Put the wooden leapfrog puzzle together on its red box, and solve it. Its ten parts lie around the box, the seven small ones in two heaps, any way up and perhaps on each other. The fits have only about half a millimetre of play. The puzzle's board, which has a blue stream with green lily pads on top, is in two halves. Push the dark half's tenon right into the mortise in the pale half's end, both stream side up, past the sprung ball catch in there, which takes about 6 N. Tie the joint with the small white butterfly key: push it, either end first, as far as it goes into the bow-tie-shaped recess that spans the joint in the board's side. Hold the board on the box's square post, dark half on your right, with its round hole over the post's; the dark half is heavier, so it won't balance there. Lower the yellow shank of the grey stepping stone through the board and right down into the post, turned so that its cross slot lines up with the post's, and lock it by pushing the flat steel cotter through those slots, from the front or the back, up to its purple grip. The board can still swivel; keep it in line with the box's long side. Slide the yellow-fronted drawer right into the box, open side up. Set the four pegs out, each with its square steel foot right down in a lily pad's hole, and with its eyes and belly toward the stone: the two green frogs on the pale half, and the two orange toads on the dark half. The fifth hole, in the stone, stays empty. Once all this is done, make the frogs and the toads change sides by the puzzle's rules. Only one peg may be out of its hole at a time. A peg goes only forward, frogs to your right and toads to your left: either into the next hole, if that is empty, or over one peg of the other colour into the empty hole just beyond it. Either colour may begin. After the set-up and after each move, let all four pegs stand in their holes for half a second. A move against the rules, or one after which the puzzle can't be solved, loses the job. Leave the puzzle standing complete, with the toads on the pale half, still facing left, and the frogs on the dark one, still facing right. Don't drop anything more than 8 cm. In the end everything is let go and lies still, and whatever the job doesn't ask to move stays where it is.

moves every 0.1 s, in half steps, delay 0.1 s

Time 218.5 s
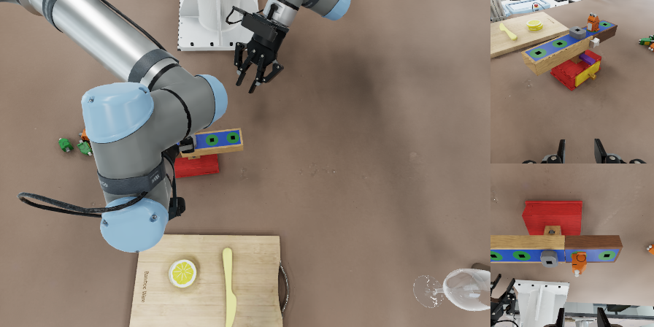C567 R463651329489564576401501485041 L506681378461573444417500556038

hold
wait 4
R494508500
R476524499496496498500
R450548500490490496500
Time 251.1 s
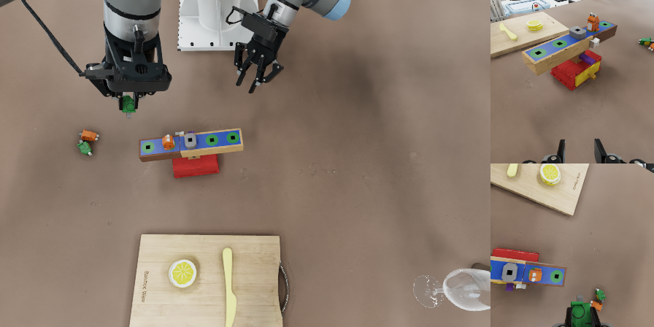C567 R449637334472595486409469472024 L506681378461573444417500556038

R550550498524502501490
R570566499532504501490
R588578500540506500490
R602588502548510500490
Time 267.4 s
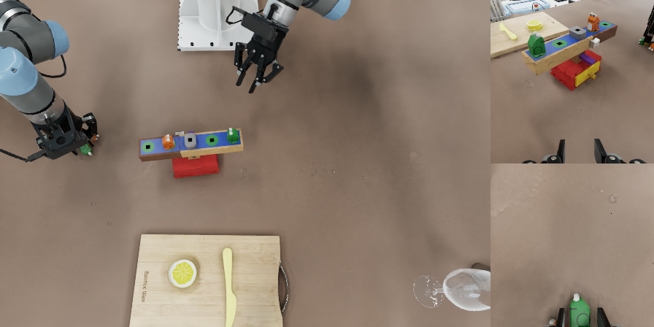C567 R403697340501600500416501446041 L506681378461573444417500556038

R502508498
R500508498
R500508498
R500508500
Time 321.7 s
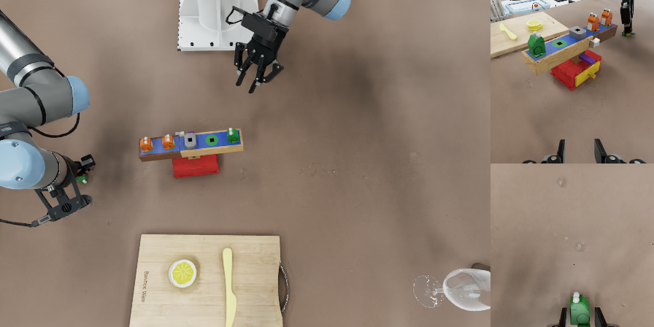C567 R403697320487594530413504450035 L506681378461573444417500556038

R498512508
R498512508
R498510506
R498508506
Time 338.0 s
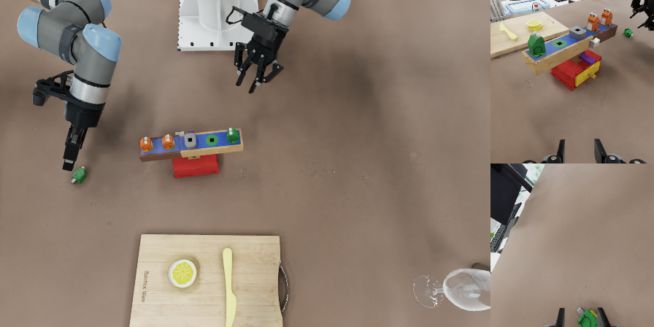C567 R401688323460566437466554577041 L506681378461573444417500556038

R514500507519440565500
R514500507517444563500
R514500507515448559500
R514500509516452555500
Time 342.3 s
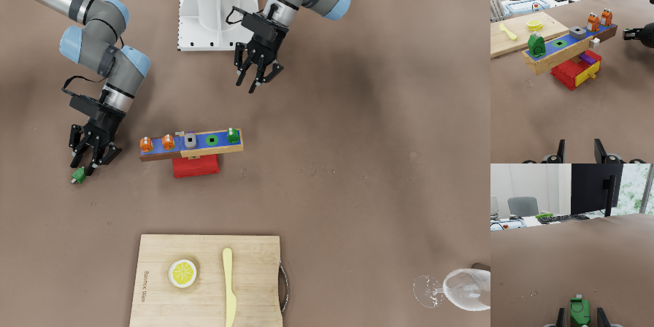C567 R404697323456540420412499547041 L506681378461573444417500556038

R496504492
R496504492
R496504492
R498502492
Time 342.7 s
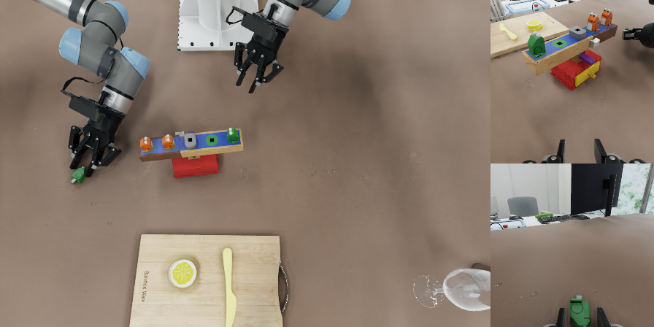C567 R403698322456540420412499547041 L506681378461573444417500556038

R498502492
R498502492
R498500494
R500500496
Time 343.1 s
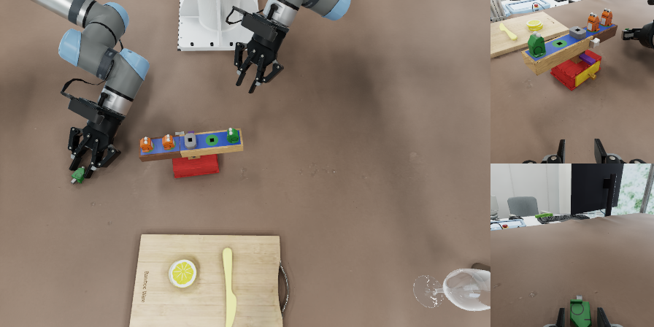C567 R403698321456540420412499547041 L506681378461573444417500556038

hold
hold
hold
R500498498500502500460
R500498498500502500460
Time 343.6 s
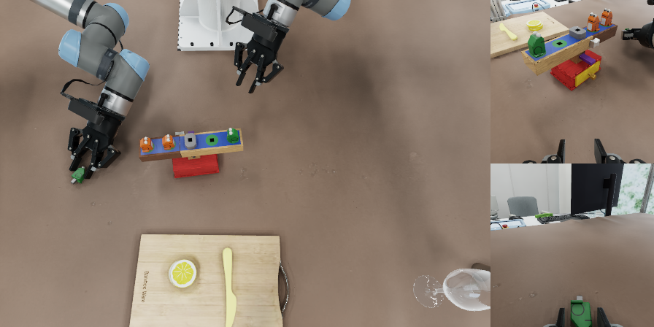C567 R403698321456540420412499547041 L506681378461573444417500556038

R500500498500500500460
R498500500
R498500500500500500469
R500500500500500500477
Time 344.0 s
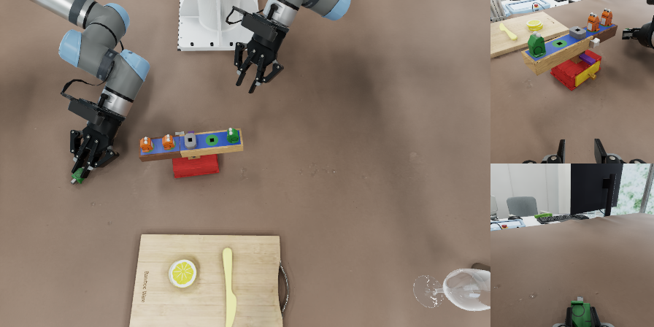C567 R403698321456540420412499548024 L506681378461573444417500556038

R498500500500500500477
R498500500500500500477
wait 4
R502460502
R502420502
R502382500
R502358500
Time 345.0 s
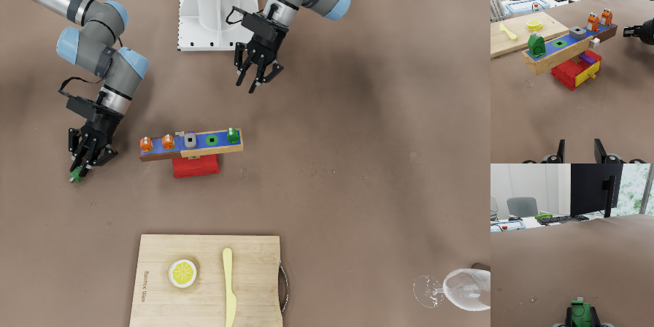C567 R403694321456540420412499548024 L506681378461573444417500556038

R500384500
R500418500
R500452500
R500476500
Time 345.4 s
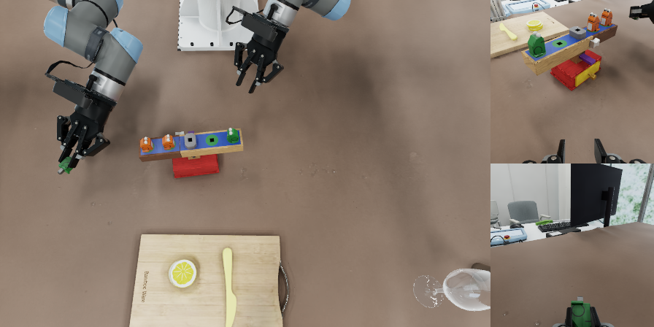C567 R403680321456540420412499548024 L506681378461573444417500556038

R500488500
R500496500
hold
hold
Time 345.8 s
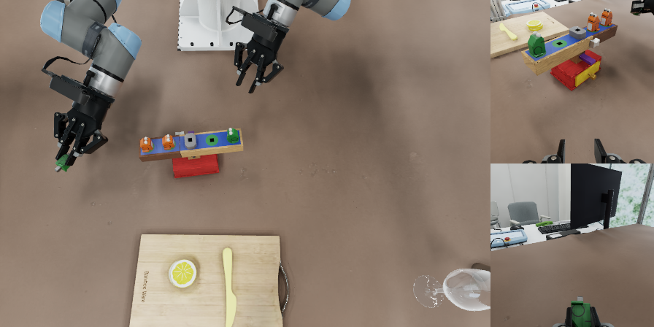C567 R403678321456540420412499548024 L506681378461573444417500556038

hold
hold
hold
hold
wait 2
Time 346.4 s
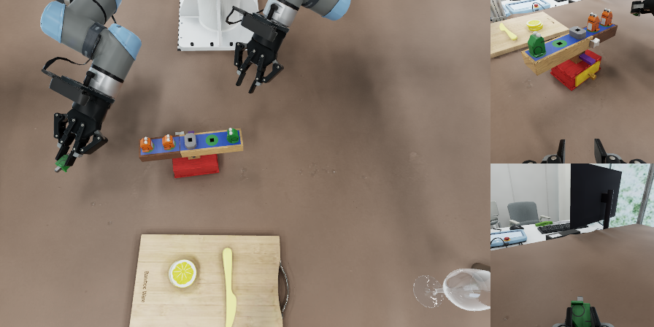C567 R403678321456540420412499548024 L506681378461573444417500556038

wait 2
R502500500502500502490
R502504496508502504490
R502510492518506511490
R503516486529508515490
R507518482543512520490
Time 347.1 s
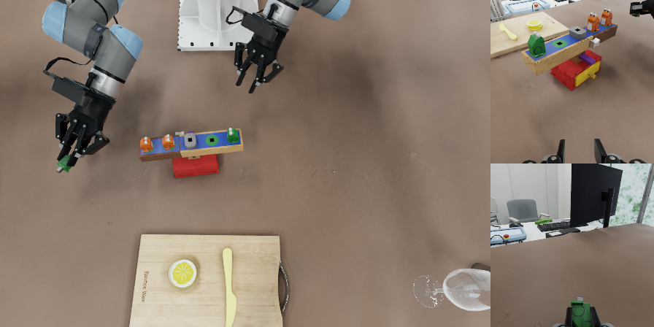C567 R403679321455542421412496548024 L506681378461573444417500556038

R513518481555512522490
R521514481567514523490
R531506483577512521490
R543494486587512518490
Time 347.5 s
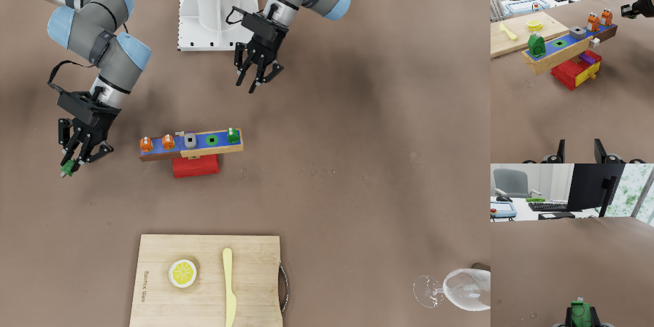C567 R405682318446555437417475549024 L506681378461573444417500556038

R556478492594508512490
R570460497598506504490
R586440504598504496490
R600420508597500488490
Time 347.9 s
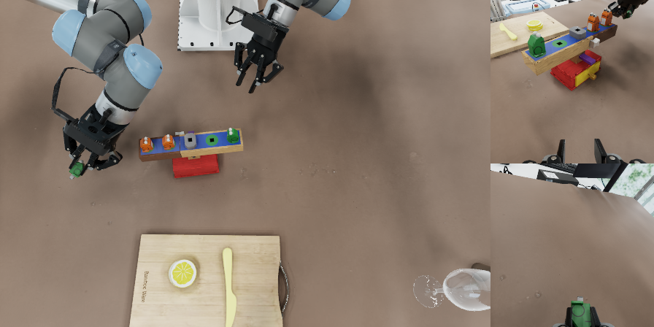C567 R412679318440572464420453538024 L506681378461573444417500556038

R612402511593498478490
R622386511587494472490
R626376512580494465490
R626370512570492461490
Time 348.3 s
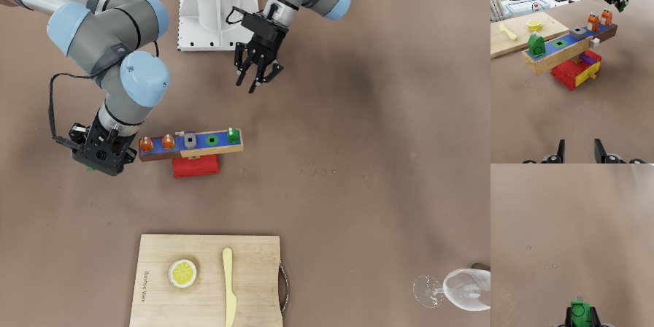C567 R424670319446584491417448520024 L506681378461573444417500556038

R620372509560492461490
R608380507550492462490
R590398504537494468490
R566422503527496475490
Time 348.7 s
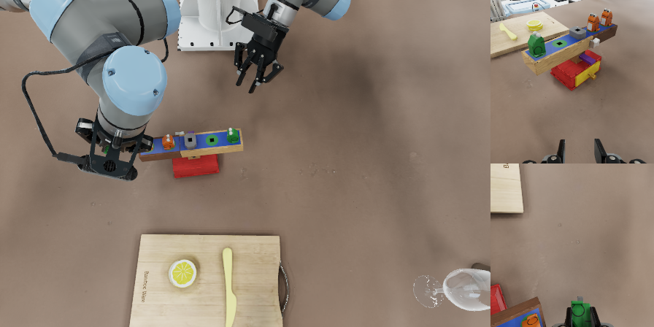C567 R438655320460591513409459504024 L506681378461573444417500556038

R542448500517498485490
R524468499508498490490
R512482499504500496490
R504490498
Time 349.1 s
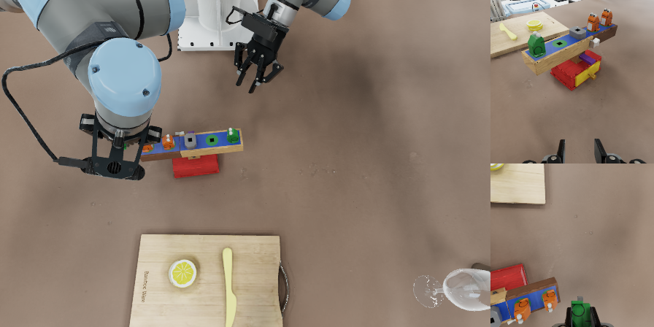C567 R445648321467592520406466500024 L506681378461573444417500556038

R500494498
hold
hold
hold
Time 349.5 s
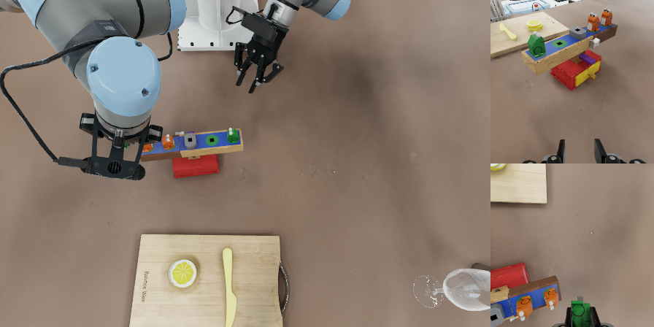C567 R445647321467592521406466500024 L506681378461573444417500556038

hold
R526516507506498494490
R591550526519494479490
R674586554536490460490
R743612583553486442490
R709594575544488450490
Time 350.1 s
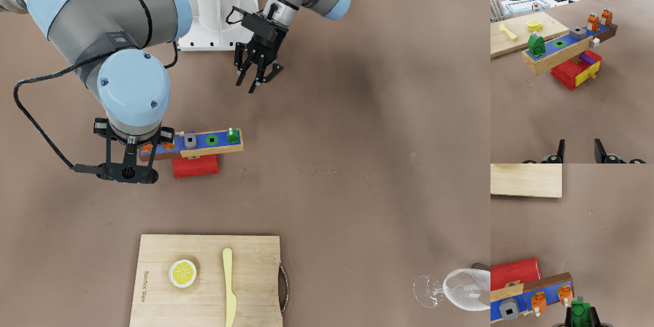C567 R458653324476593529403477495024 L506681378461573444417500556038

R712586585546488448490
R673566576538490458490
R626546558527494469490
R580528540519496481490
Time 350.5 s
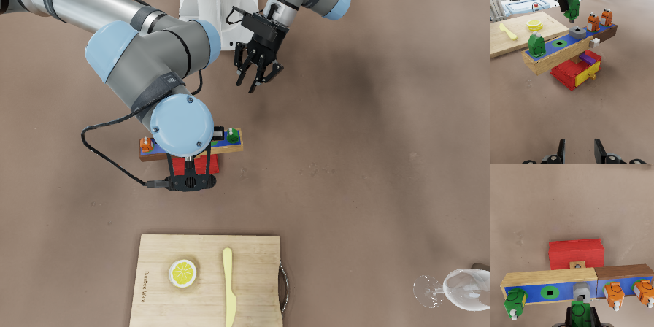C567 R479662332492590544401496489024 L506681378461573444417500556038

R545516524510498490490
R523508513504498494490
R512506509
R506504506
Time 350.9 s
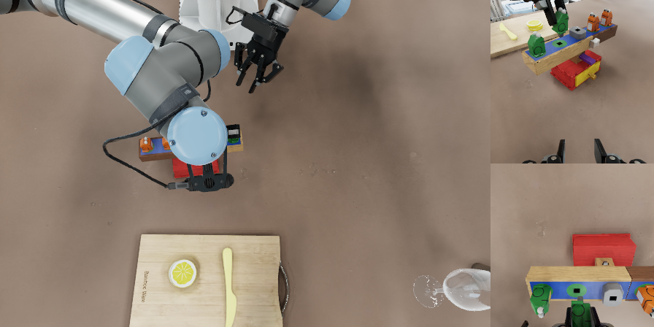C567 R486665335497587549401503488024 L506681378461573444417500556038

R504502504
hold
hold
hold
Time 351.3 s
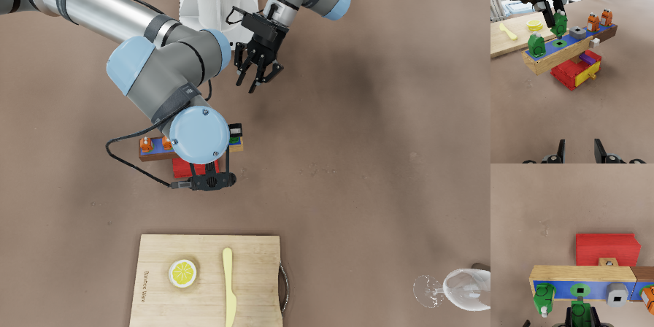C567 R487665336497587549401504487024 L506681378461573444417500556038

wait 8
R500502498
R500504498502500500490
R500506498
R502506498504500500490
R504504498
R506504498
R504504496504500500490
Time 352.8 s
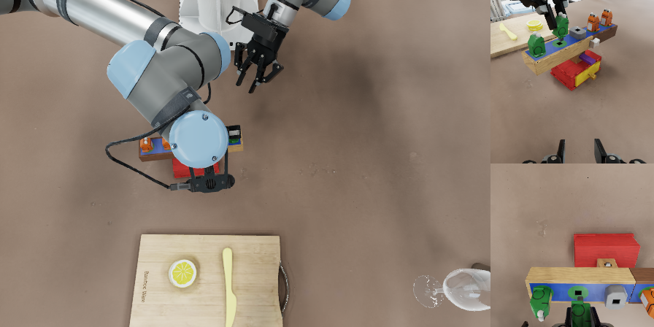C567 R487666336497587550401503487024 L506681378461573444417500556038

R504504496
R504502498
R504500498
R504500500
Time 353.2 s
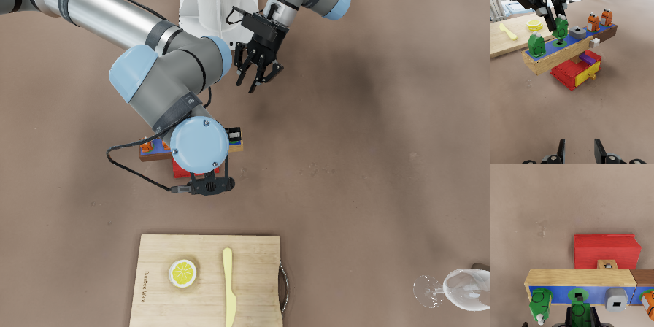C567 R487667335496586551401503488024 L506681378461573444417500556038

R504500500
R504502500
R504502500
R504502500
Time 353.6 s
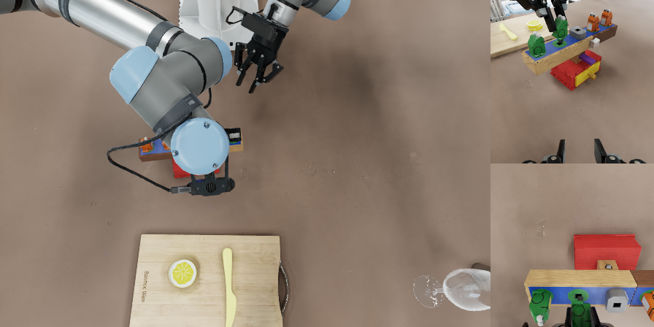C567 R487667335496586551401503488024 L506681378461573444417500556038

R504504500
R504504500
R502504500
R502504502
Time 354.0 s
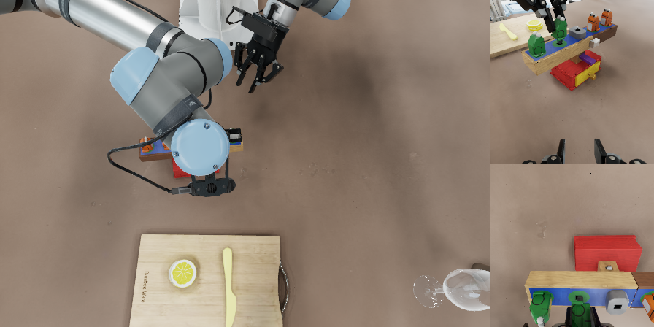C567 R487668335497586551401503488024 L506681378461573444417500556038

R502504502
R502506502
R502508502
R502508502
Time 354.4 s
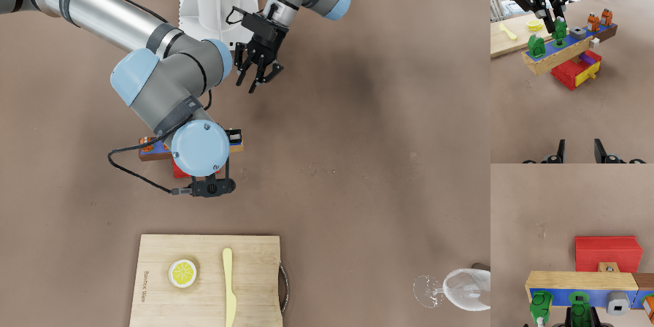C567 R487668335497586551401504487024 L506681378461573444417500556038

R500508502
R500508502
R500500500
hold
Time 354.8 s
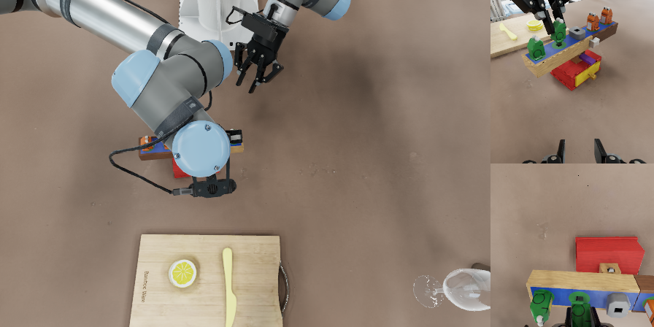C567 R488669335497586551401504487024 L506681378461573444417500556038

hold
hold
hold
R500500500
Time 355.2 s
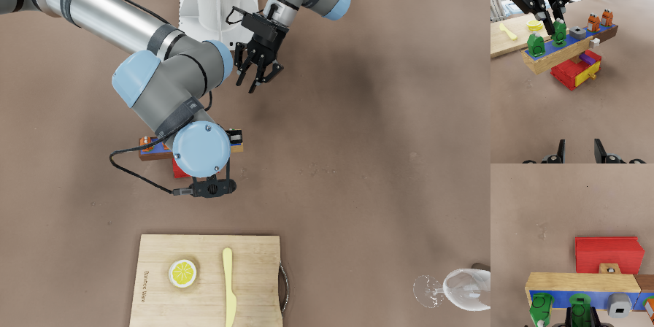C567 R487669335497586551401504487024 L506681378461573444417500556038

R500504500
R500504500
R500506500498502500490
R502508500
R500508500
R500510502
R500512502
